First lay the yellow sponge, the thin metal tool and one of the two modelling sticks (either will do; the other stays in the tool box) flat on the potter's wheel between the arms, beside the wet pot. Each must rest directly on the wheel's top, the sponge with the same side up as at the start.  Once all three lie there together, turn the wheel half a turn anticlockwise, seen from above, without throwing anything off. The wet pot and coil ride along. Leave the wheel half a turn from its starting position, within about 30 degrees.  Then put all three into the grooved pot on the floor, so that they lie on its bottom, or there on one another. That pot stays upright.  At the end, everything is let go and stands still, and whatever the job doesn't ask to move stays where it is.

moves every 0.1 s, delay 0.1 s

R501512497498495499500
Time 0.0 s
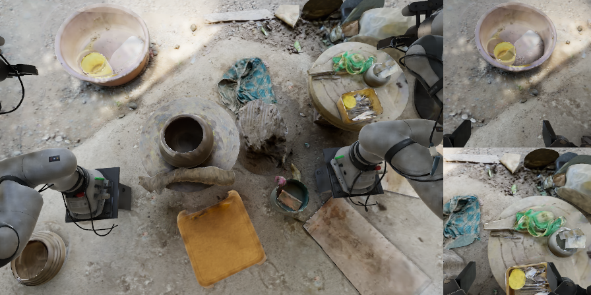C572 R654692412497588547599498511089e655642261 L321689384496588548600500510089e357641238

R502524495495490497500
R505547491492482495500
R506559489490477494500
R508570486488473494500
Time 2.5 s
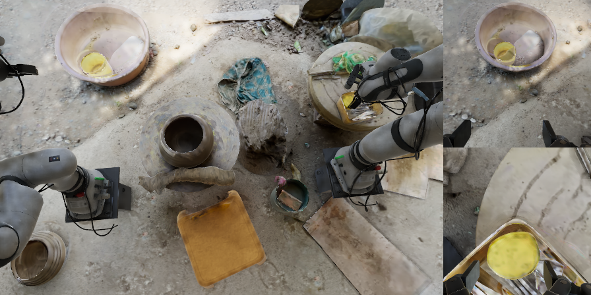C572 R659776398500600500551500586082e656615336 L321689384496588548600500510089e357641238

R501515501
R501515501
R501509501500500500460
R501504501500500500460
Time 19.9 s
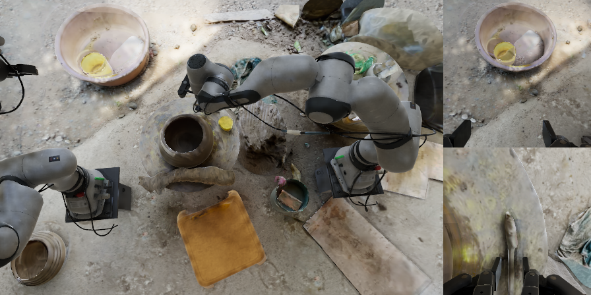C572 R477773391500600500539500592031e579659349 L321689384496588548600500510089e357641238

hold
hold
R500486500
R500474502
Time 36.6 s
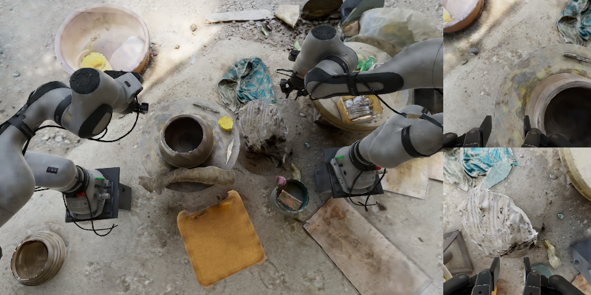C572 R576735386499600497598500478035e654614316 L421712356500597525600503491044e351634244

R552494535 L569515484495503500489
R544495530502500499500 L569516483495503500494
R528497519 L570515483495503500487
R519498512 L570515484496503501493
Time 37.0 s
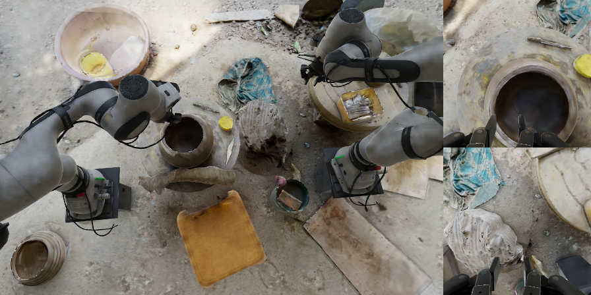C572 R595733400500600500598500478035e659615312 L449718348501598517599502486032e363626258

R508499504 L569516484496503501487
R504499502 L569515484496503501494
L542509492497501500495
L542510491497501501494
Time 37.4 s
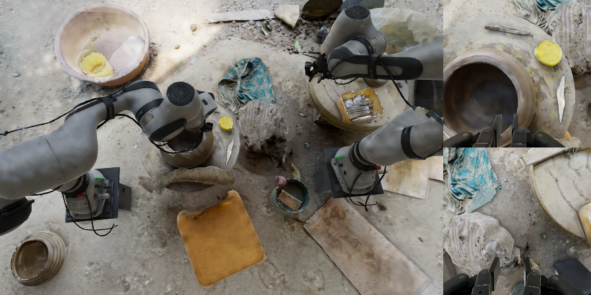C572 R598733402500600500598500478035e659615312 L475724342501599512598501481018e378625273

L555512484496503501494
L573517480495504501489
L572518481495503501494
L565520481494503500489
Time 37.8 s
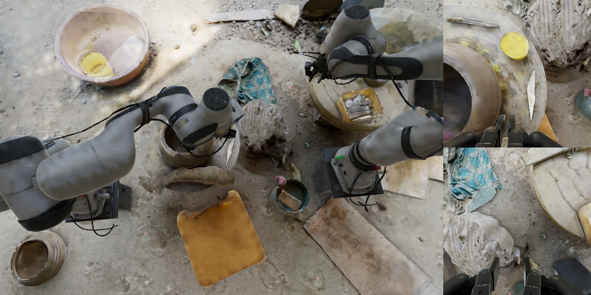C572 R599733402500600500598500478035e659615312 L498731336500600507597501478008e395636277

L558524484494503501494
L541538491497502501500
L529545493
L516546494
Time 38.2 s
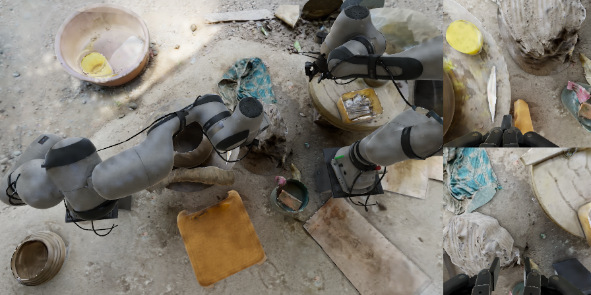C572 R599733402500600500598500478035e659615312 L518745331499600501597501474000e412653281

L512546496
L508537500
L507527499
L505509499
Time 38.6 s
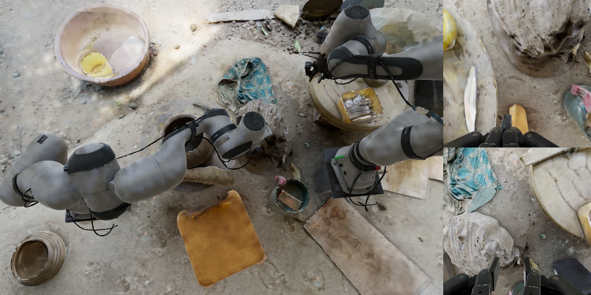C572 R599733402500600500598500478035e659615312 L522763329499600501597501474000e417663281

L503501500
L502497500
L501498499
L501499499
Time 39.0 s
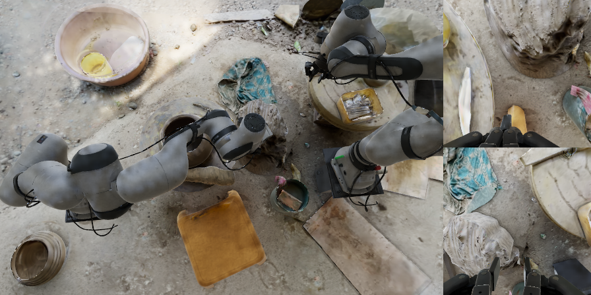C572 R599733402500600500598500478035e659615312 L523764329500600501597501474000e418665282

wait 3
L500510500
L500520499
L501531500
L502533500
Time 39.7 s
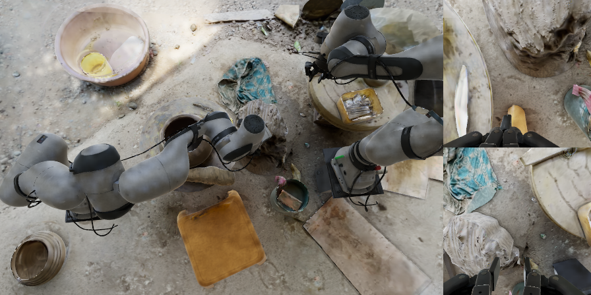C572 R599733402500600500598500478035e659615312 L522769329499600501597501474000e419667282

L498521502
L494511503
L490502504
L488501503
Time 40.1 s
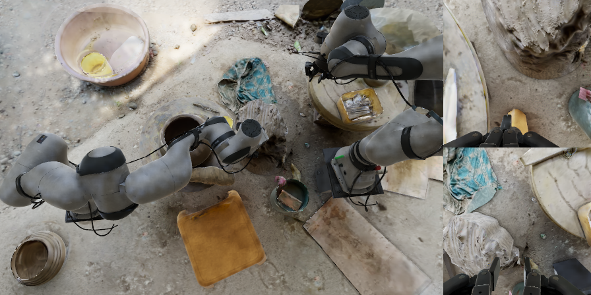C572 R599733402500600500598500478035e659615312 L521777330499600501597501474000e420670281

L488500502
L488500503
L491500504
L492501506
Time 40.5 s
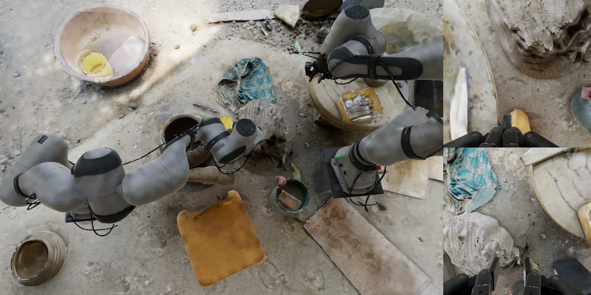C572 R599733402500600500598500478035e659615312 L519777330501600500597499474000e418668279

L493501510
L493501513
L494501517
L494501519
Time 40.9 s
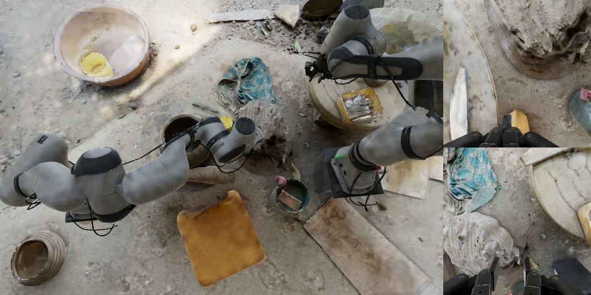C572 R599733402500600500598500478035e659615312 L519777331502600500597498474000e419668280

L494501522
L494501523
L493501526
L492502527
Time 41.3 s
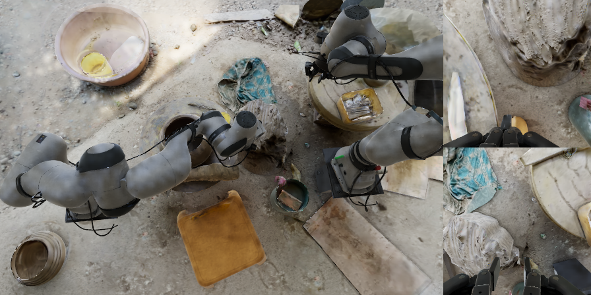C572 R599733402500600500598500478035e659615312 L520777338502600501597498474000e420670284

L490502530
L489502532500500503500
L486502534499500503500
L484502536499500504500
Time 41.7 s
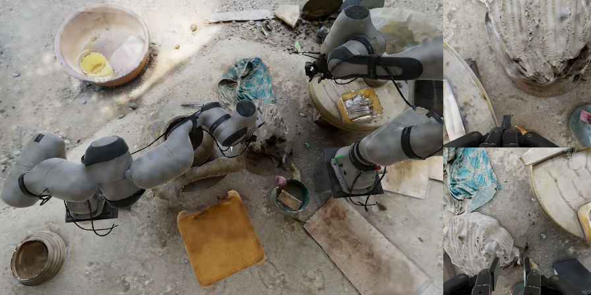C572 R599733402500600500598500478035e659615312 L521777350504600501597497474000e422673291

L481502537500500504500
L478502537500500505500
L474501538500500505500
L471501537499500505500
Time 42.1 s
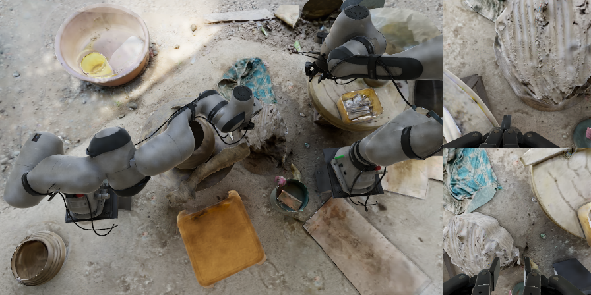C572 R599733402500600500598500478035e659615312 L519777365504600502597497474000e423675299

L466501537498500504500
L463502536498500504500
L459502533498500504500
L458501529498500504500
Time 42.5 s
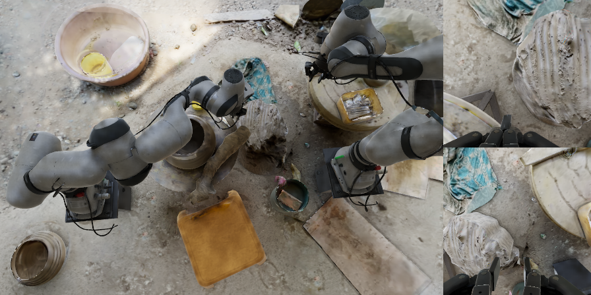C572 R599733402500600500598500478035e659615312 L509778384503600502597498474000e422675306

L457501523497500503500
L457501519497500502500
L456501514497500502500
L454501512498500502500
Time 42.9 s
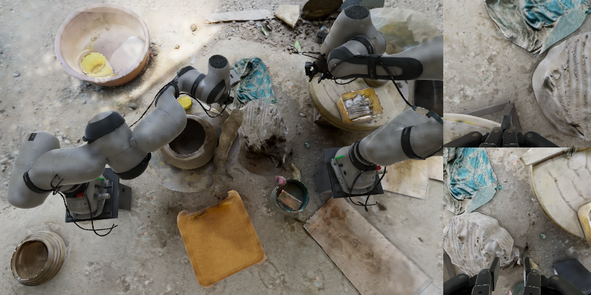C572 R599733402500600500598500478035e659615312 L494778398502600502597499474000e421672310

L452500508497500502500
L451500505497500502500
L451500500497500501500
L452500497
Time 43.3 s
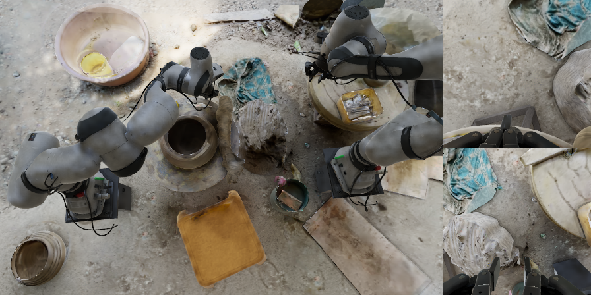C572 R599733402500600500598500478035e659615312 L475778407500600502597500475000e419666310

L453500492
L452499489
L452499484
L454499480e492481482
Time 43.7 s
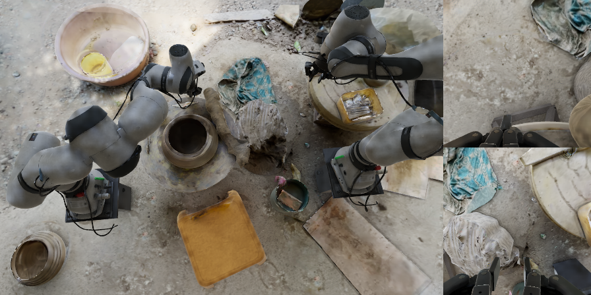C572 R599733402500600500598500478035e659615312 L455777410500600502597500475000e416659308

L456500475e492481480
L459499473
L462499468
L463499465
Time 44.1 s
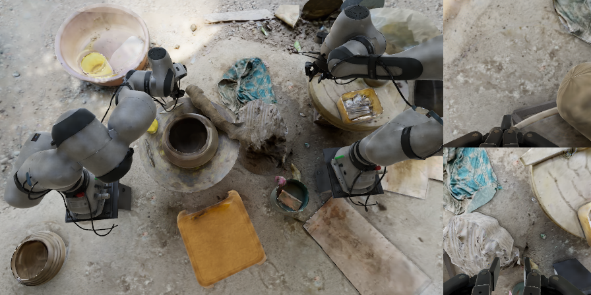C572 R599733402500600500598500478035e659615312 L437777406499600503597501475000e414653303

L466499461
L469499458
L474499456
L478499455
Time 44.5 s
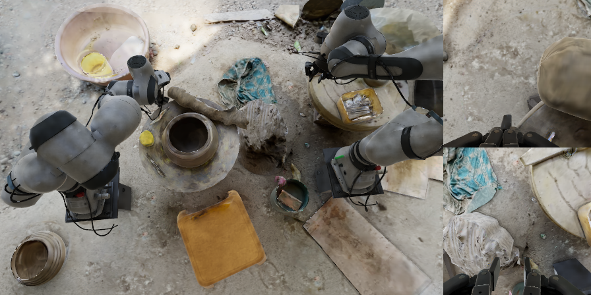C572 R599733402500600500598500478035e659615312 L417777395499600502597502475000e407644297

L485499457
L490499459e482485476
L497499465e485488478
L500499468
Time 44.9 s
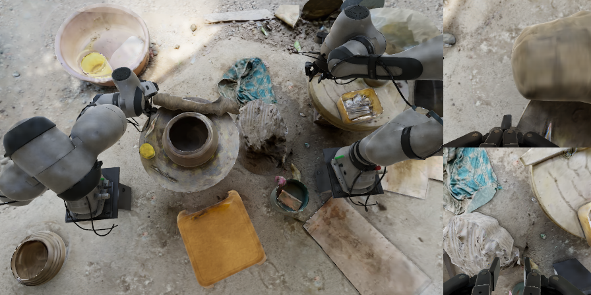C572 R599733402500600500598500478035e659615312 L405776382498600501597502475000e401637289

L505500474
L507500476
L510500482
L511500485
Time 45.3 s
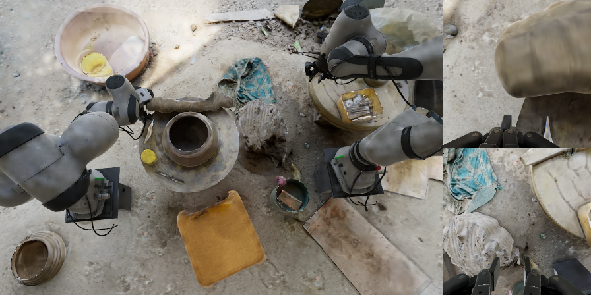C572 R599733402500600500598500478035e659615312 L401776375498600501597502475000e397634285

L508500492
L503500497
L498497501
L492494504
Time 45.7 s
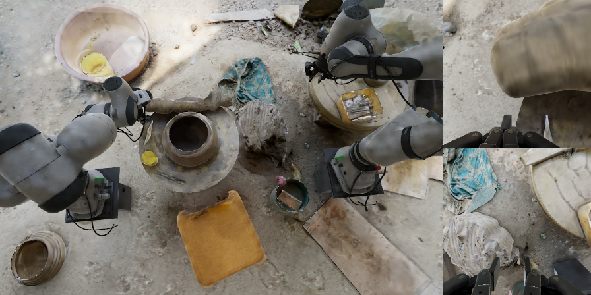C572 R599733402500600500598500478035e659615312 L401776373500600500597500475000e395633284

L491478504500500500514
L495465500500501501508
L509453487500500500518
L515451477500499501509
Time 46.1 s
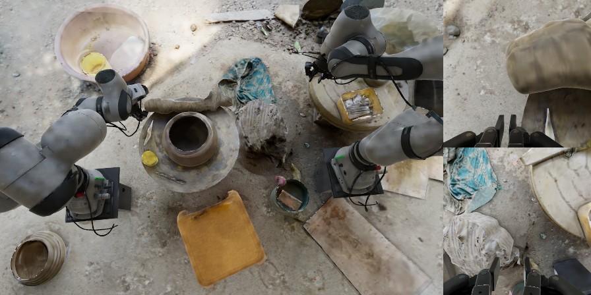C572 R599733402500600500598500478035e659615312 L400766374501600500597499474011e390631278

L520462468501499501519
L524475464501499501509
L518488472500498501512
L513490482
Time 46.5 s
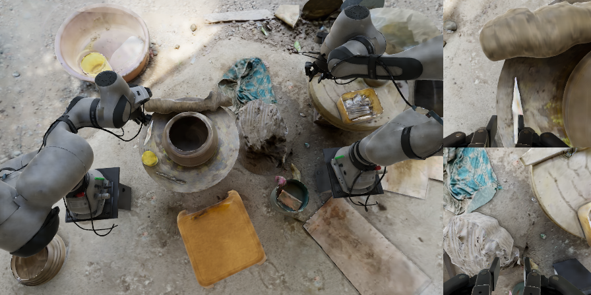C572 R599733402500600500598500478035e659615312 L409753361500600501597500475030e381634258

L505494493
L500498498
L498499501
L498499501
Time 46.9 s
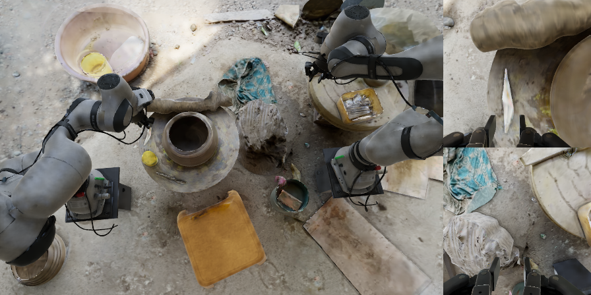C572 R599733402500600500598500478035e659615312 L412751358500600500597500476034e379636253

hold
hold
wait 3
L499511498500498500500
L498522497500497500500
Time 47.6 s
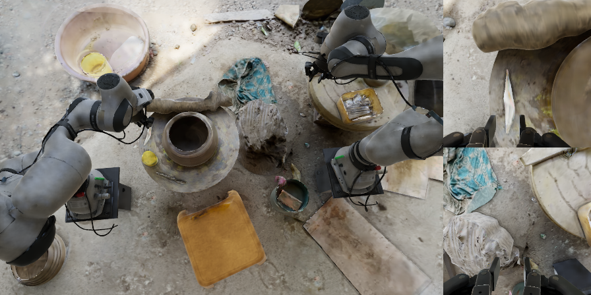C572 R599733402500600500598500478035e659615312 L411751358500600500597500477034e380636254

L497534498500496500500
L497537499500495499500
L500533500500496499500
L501527501
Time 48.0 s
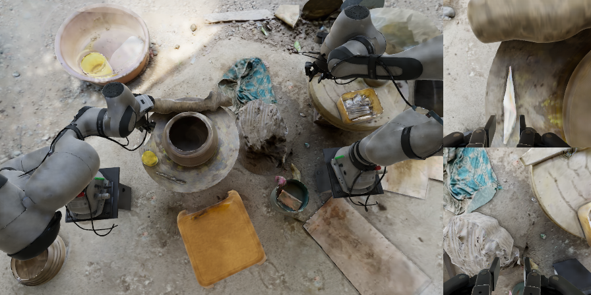C572 R599733402500600500598500478035e659615312 L410763356500600500598500483034e383635259

L502517501
L501512501
L501509501
L502510500
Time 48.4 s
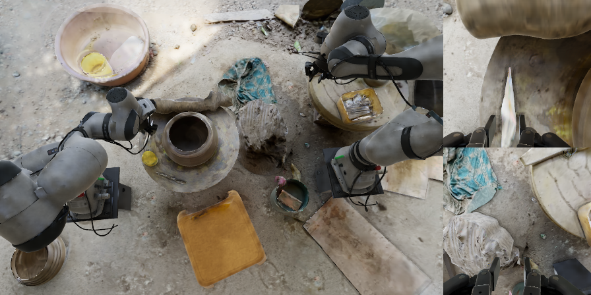C572 R599733402500600500598500478035e659615312 L409770356500600500599500483034e387635263

L502506501500500499466
L502503501500501499466
L501501500500501499470
L501501500500500499480
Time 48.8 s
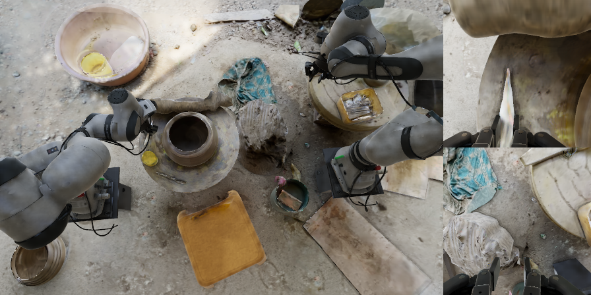C572 R599733402500600500598500478035e659615312 L410772357500600500599500483020e388635265

L500501500501500500481
L500501500501500500481
L500501500500500500481
hold
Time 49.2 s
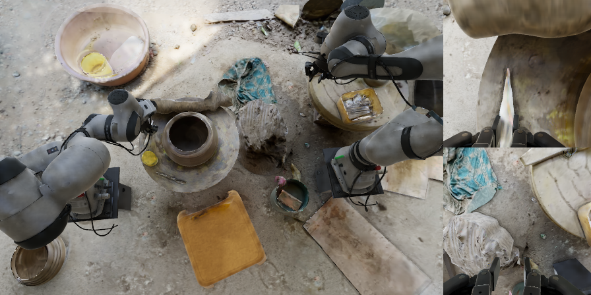C572 R599733402500600500598500478035e659615312 L410772357500600501598500483019e388635265

hold
L500489499
L500477499
L499454500
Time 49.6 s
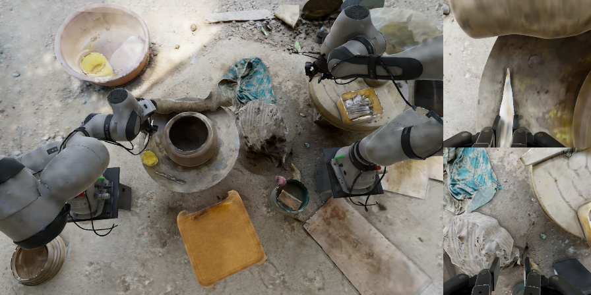C572 R599733402500600500598500478035e659615312 L410769357501600500599499483019e387635263

L498442499
L487436507500498501490
L476439516500496501490
L458460532499492500490
